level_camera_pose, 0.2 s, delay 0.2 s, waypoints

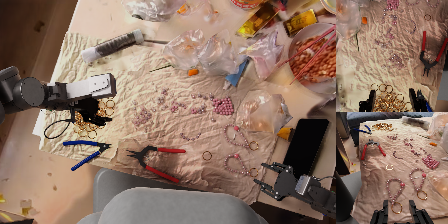R 240 1230 64, -79 45 41, 46 -1 89, 37. L -152 1152 226, 55 83 5, 11 -1 -99, 63. Camera 1277, 0 98 18, 100 0 0
R560807266421545541546499589037 L462788307555583505511499401063

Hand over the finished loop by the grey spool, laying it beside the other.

R566796265420546539544500590039 L462788306555584505512498401064
